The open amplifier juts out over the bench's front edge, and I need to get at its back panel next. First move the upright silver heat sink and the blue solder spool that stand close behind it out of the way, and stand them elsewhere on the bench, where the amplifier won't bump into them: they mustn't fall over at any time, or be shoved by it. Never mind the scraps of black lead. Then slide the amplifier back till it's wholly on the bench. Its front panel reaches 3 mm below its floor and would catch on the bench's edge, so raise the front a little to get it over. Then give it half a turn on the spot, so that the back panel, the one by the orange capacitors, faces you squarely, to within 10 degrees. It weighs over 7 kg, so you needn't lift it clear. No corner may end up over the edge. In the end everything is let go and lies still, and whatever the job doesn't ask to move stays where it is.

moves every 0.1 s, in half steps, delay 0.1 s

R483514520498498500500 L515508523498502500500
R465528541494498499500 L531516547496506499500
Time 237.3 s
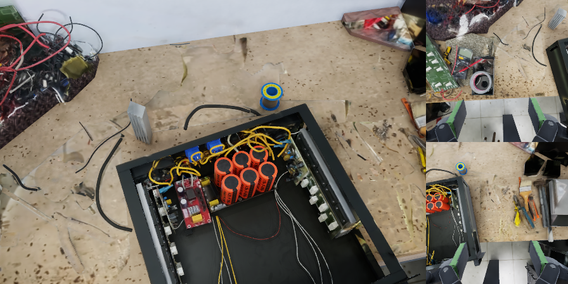C561 R595589308491586550598498520087e608550157 L406592271490588547598502517087e451549128

R461528544494496499500 L534516552494506499500
R450536559492496499500 L544520570494506499500
R443538566490498500500 L548520581492506497500
R438536573490498500500 L552518591493506495500
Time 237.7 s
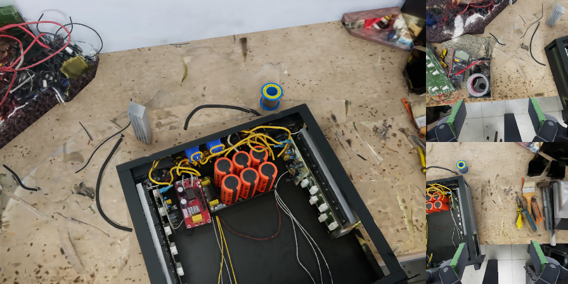C561 R591594313492587548597497522087e608544163 L410596276490589545599504514087e449544132

R433536578489498502500 L554520596493508495500
R430536582489496502500 L555520598491508494500
R430536582489496502500 L555520598491508494500
R430536584488498502500 L557520598491506494500
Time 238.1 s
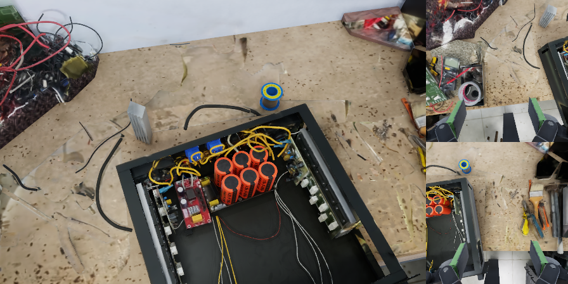C561 R582601322492589544597496524087e607535176 L418600287493590542600504509087e445535143

R430536584488498502500 L557520600493506495500
R430534584489498502500 L557520598493506495500
R428536584489498502500 L557520598493506495500
R428536584489498502500 L557520598493506495500
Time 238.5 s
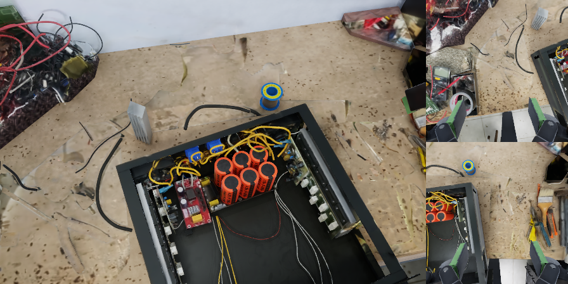C561 R574608332493592539596496527087e604527192 L425604299495592538600504504087e442528157

R428536584489498502500 L557520598493506495500
R428538584489498504500 L557520598493508495500
R428538584489498504500 L559522599493508495500
R428538584489498502500 L559522599493506495500
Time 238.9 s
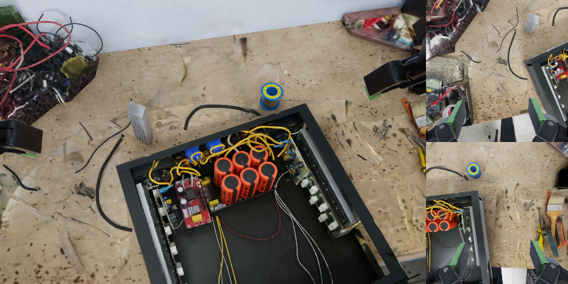C561 R565614342493594535596496529087e600523208 L433607311496594534600504499087e440524172

R428538586491498503500 L559522599493506495500
R426538585491498503500 L557522598493506495500
R428540586491498503500 L555522598492506497500
R430540584491498503500 L554522596492506497500
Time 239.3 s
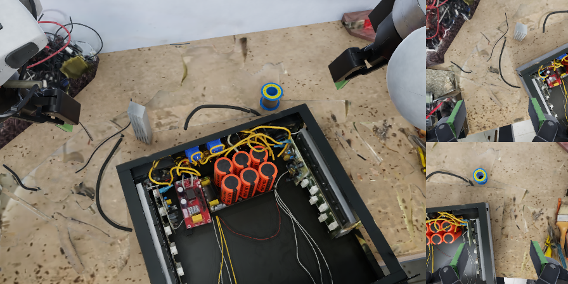C561 R556621351493595530595497532087e595523224 L441611323499595531600502494087e439523187

R430540584490498500500 L554522594490506498500
R430540584490498500500 L552522591490506500500
R432544580490498500500 L549528589490506500500
R437548579490498498500 L547532588490506500500
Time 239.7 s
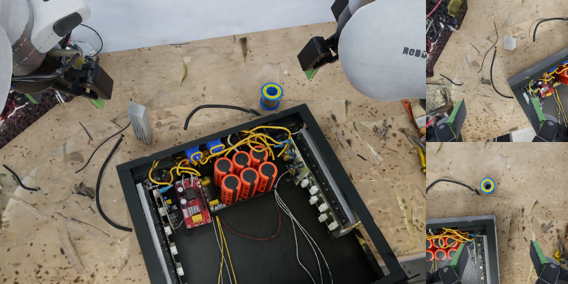C561 R547628362492596526594499534087e590526239 L449616336503596527599500489087e438524202

R439552575490498498500 L543538586489506502500
R446562570492500499500 L536550579491504503500
R453568565492500499500 L533560574491504503500
R460574560494500497500 L530566568493504503500
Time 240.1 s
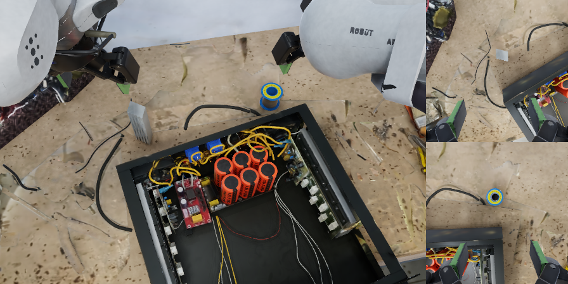C561 R539637370491597522593500536087e586532253 L456622346504597524599499485087e438529216

R467578552 L521572556495502503500
R475574545 L515570545
R482566538 L510564538
R487554532 L505552531
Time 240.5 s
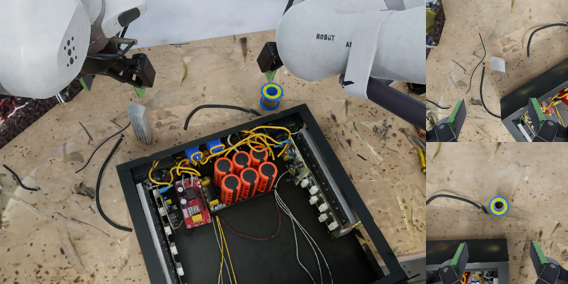C561 R535650376491598518593501537087e582538263 L459634353504598520599499483087e438534227

R492534527 L502534525
R494524523 L500524522
R495518521 L501518520
R495516521 L501516518
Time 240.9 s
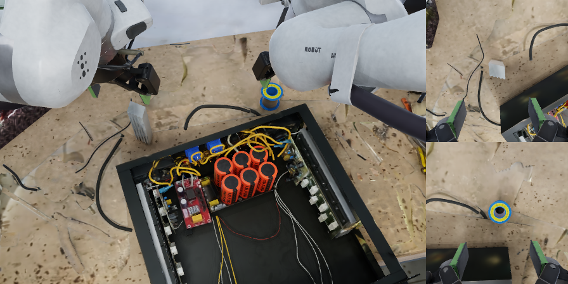C561 R534657377491598518593502537087e581542267 L460641354505598519599499483087e438537231

R497516520 L499516518
R497516520 L499516518
R497516520 L499516518
R497516520 L499516518
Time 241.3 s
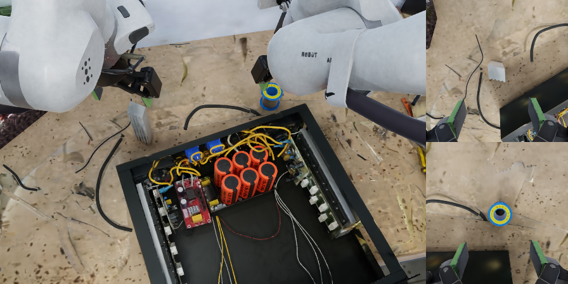C561 R534660378491598518593502537087e580543269 L460644355505598520599499483087e438538233

R497514520 L497514516
R497508520 L497508516
R497502518 L497502516
R499498518 L496498514
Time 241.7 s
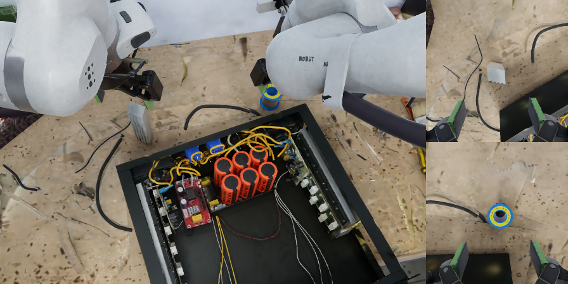C561 R533662378491598518593502537087e580544270 L460647355505598519599499483087e438539234

R499496516 L496496514
R499496516 L496496514
R499496516 L498498512
R500498514 L501500508
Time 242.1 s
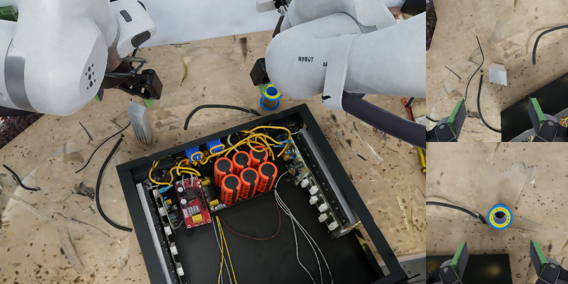C561 R533662379492598519593501537087e580545270 L460646356504598520599500484087e438539234

R498500510 L501500506
R499502506 L500502502
hold
hold
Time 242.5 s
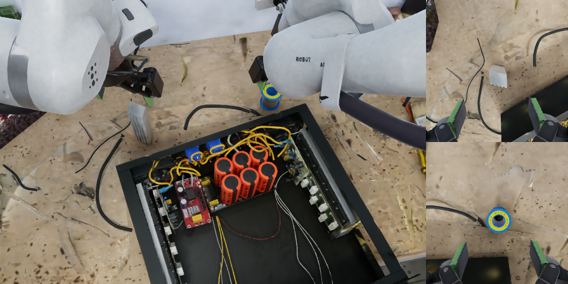C561 R533662380493598520593500536087e579545271 L460646357503598521599500484087e438539235

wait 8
R499522504 L501524504
R496548512 L500550510
R493574517 L502574514
R493586521 L501586516
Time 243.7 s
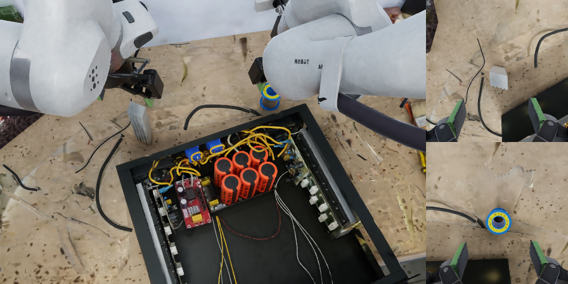C561 R533665381493598520593500536087e579547272 L460649358503598521599501484087e438540236

R493572521 L502570514
R493560521 L504558515
R493548519 L503544517
R493538517 L501536516
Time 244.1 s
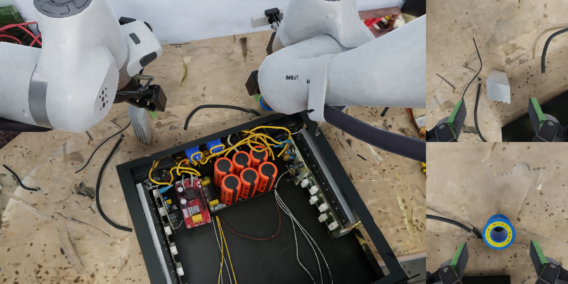C561 R532676382492598519593500536087e577552277 L460660359503598521599500484087e438545241

R494528513 L502526514
R496524512 L500524512
R496522512 L500522512
R498522510 L500522510
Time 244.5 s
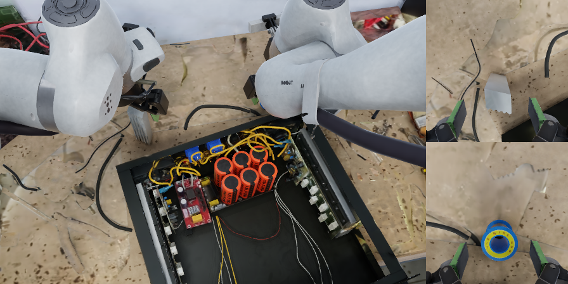C561 R532680384492598520593500536087e576556279 L460665360503598521599500484087e438547244

R498524510 L500522510
R496524510 L500522510
R496524510 L500522510
R496520510 L500518510
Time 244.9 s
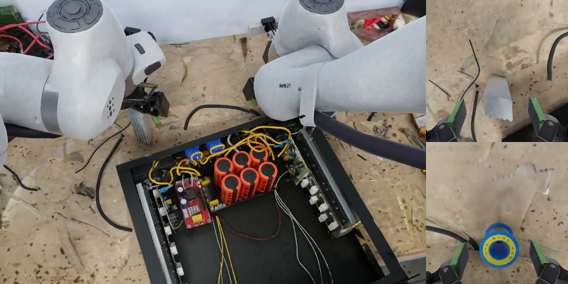C561 R532683384492598520593500536087e575557281 L460667361503598521599500484087e439549245

R499514508 L499512508
R499508508 L499506508
R499504506 L499504506
R499504506 L499502506
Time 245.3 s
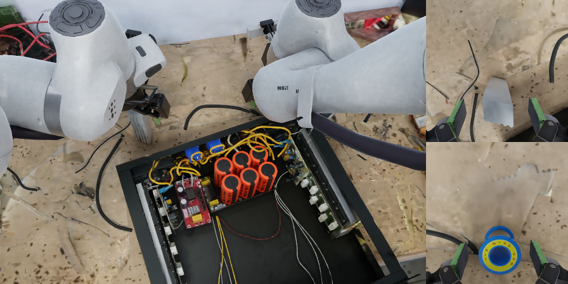C561 R531685385492598520593500536087e575559282 L460669361503598521599500484087e439550246

R499504504 L499502504
R499504504 L499502504
R500504502
hold
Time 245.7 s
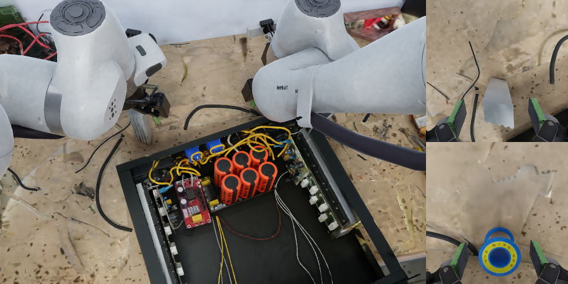C561 R531685385493598520593500536087e575559282 L460669362503598521599500484087e439550246

hold
hold
hold
hold
R500498498498500500460 L500500498498500500460
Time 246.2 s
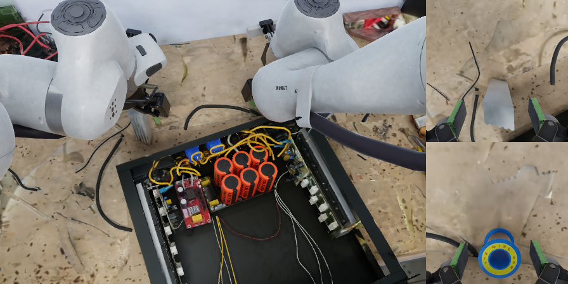C561 R531685386493598520593500536087e575560282 L460669362503598521599500484087e439550247

R500498498498500500460 L500500498498500500460
R500500498498500500460 L500500498498500500460
R500500498498500500460 L500500498498500500460
R500500498498500500460 L500500498498500500460
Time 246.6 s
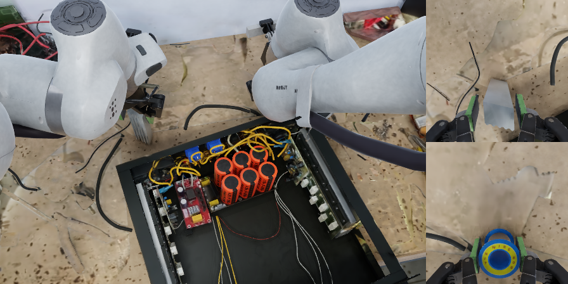C561 R531685386493598520593500536050e575560282 L460669362503598521599500484050e439550247

R501502496498500500460 L500500498498500500460
R500500498498500500460 L500500498498500500464
R500500498498500500460 L500500498498500500464
L500500498498500500464
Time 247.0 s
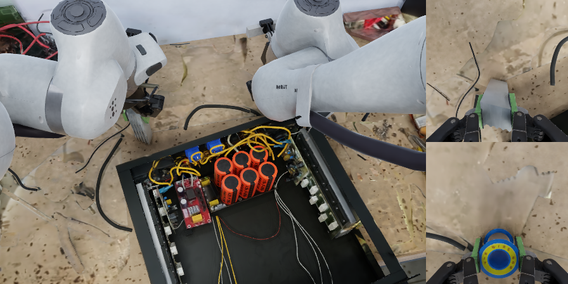C561 R531685386493598519593500536049e575560282 L460669362503598521599500484035e439550247

hold
hold
hold
hold
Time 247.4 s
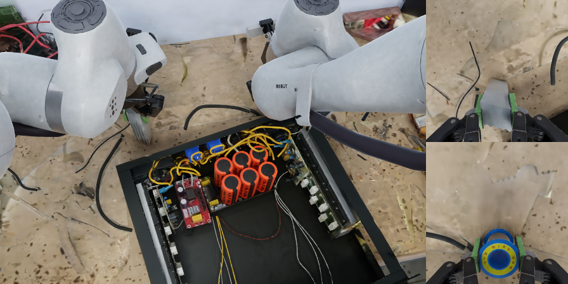C561 R531685386493598519593500536049e575560282 L460669362503598520599501484035e439550247

R500478500 L500478498
R500456500 L500456498
R500434500 L502434498
R500416498 L502414498
R501426492 L503424494
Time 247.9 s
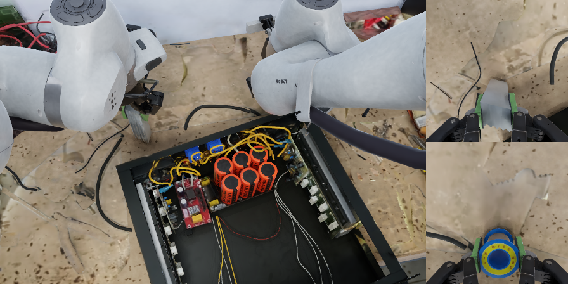C561 R531682387493598519593499536049e575559281 L460667363502598519599501484035e439550246

R502446488 L501442492
R500468486 L502464490
R501484484 L502480490
R501488484 L502484490
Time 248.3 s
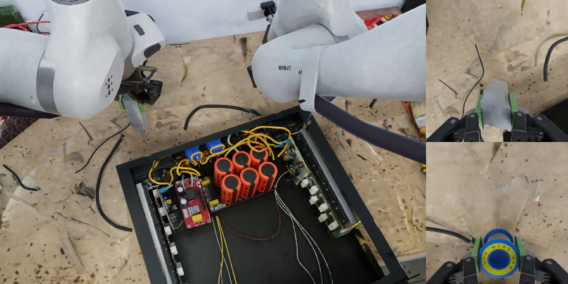C561 R531675387494598519593499536049e576556279 L460660363501598520599502484035e439547244

R501488484 L504484490
R502488486 L504486490
R502490490 L502486490
R503492494 L500490490
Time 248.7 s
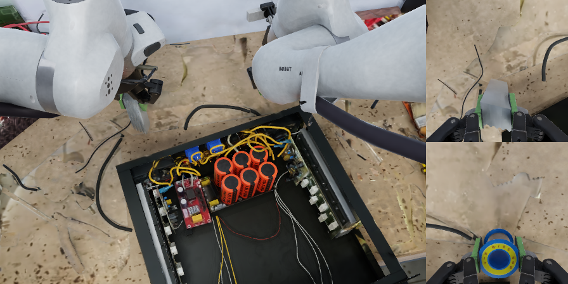C561 R531675386494598519593499536049e576555279 L461659363502598520599501485035e439547244

L497494491
L499498496
R497504504
R497504506 L501504504
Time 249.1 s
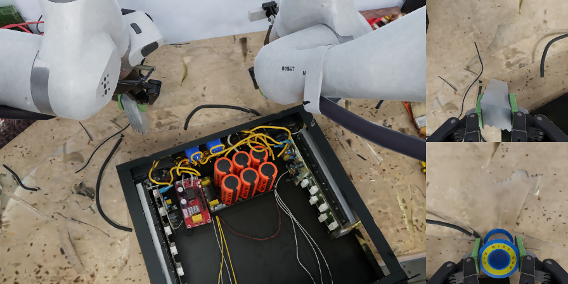C561 R532673385494598519593499536049e576553278 L460658361503598520599500485035e439546242

R495504505 L501504504
R495504505 L501502506
R497504506 L501502506
R497504504 L501502506
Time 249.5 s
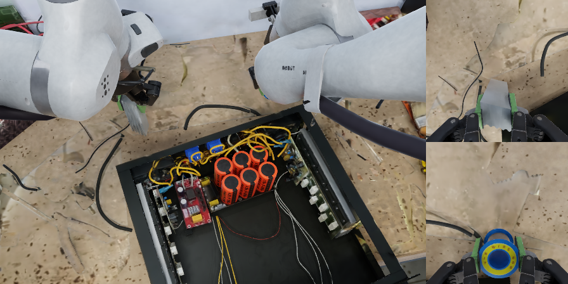C561 R531673385493598519593500536049e576553278 L460658361503598520599500484035e439545242

R499504504 L501502506
R499504504 L501502506
R499504504 L501504504
R499504504 L501504504
R499504504 L501504504
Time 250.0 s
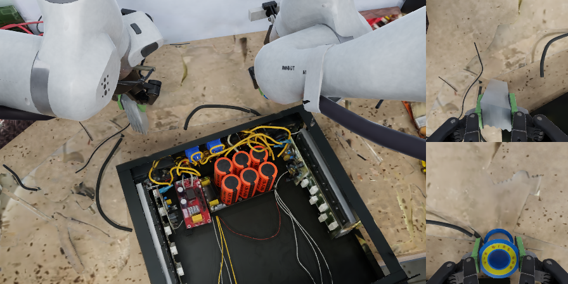C561 R531674385493598519593500536049e576553278 L460658362503598520599500484035e439545242

R499502504 L499504504
R499502504 L500504502
R499500504 L500502502
R499498504 L500502502
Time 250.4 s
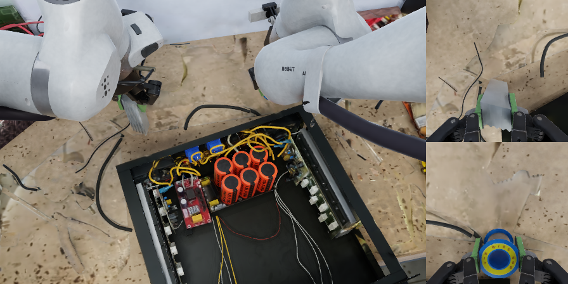C561 R531674385493598519593500536049e576554278 L460658362503598520599500484035e439546242

R499498504
R499498504
hold
hold
hold
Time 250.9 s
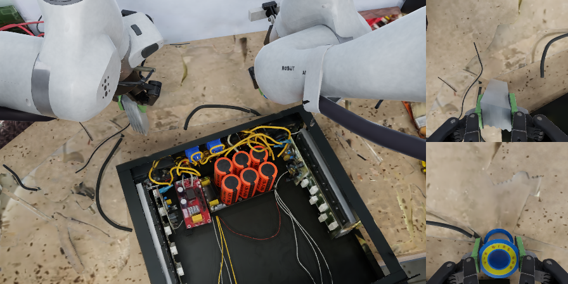C561 R531674385493598519593500536049e577554278 L460658362503598520599500484035e439546242

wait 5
R530500503 L474500496
R560500506 L447500491
R558500503 L449500490
R573500501 L436500484
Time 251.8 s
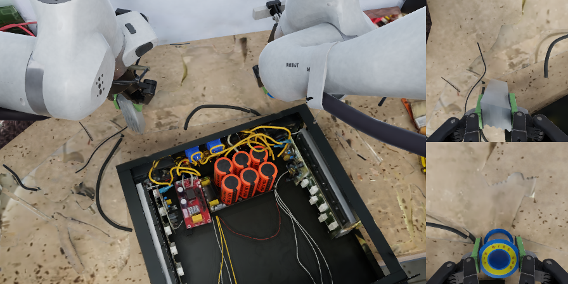C561 R535674387493598519593500536049e578554279 L457658362503598520599500484035e437546242

R578500494 L429500475
R577500490 L430498471
R585496489 L422496465
R589492488 L417492460
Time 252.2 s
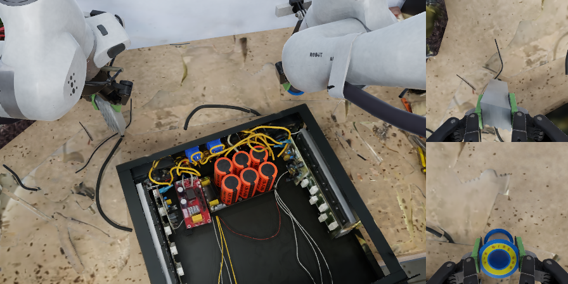C561 R547675390493598518593500536049e582554280 L446659362504598520599500484035e434546242

R583488487 L423488459
R583486485 L422486457
R584484483 L422486457
R578484482 L426486458
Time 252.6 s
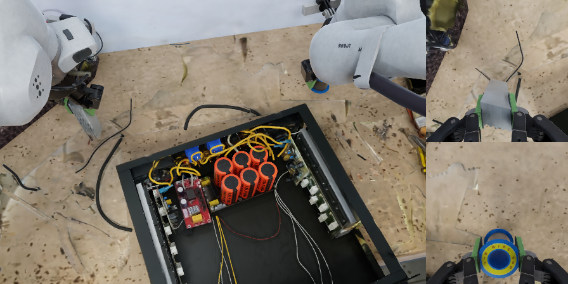C561 R561676392493598518593500536049e587554281 L433660360504598520599499484035e429544241

R582484481 L424486457
R584486481 L421488459
R580486482 L425488460
R582488483 L425494460
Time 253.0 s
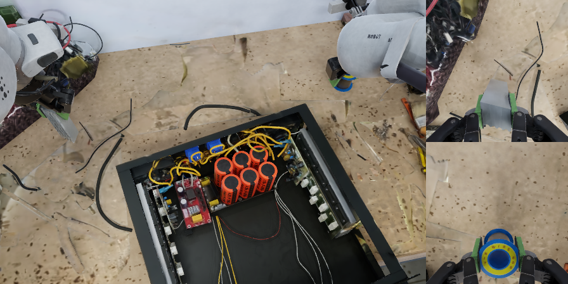C561 R574676393493598518593500536049e593553281 L421659358504598520599499484035e425543239

R579488484 L429498460
R574490483 L437500462
R551506482 L459512467
R527520480 L478522472
